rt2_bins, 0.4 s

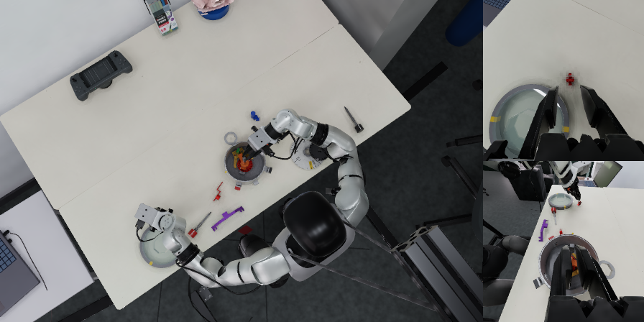R 299 5 155, -8 86 -50, 99 10 1, 8. L 323 351 52, 51 31 -80, 54 -84 2, 32. Camera 76 163 1440, 17 -10 -98, -56 -83 -1

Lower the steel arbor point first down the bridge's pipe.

0 128 128 120 128 128 128 255 128 128 128 128 128 128 155
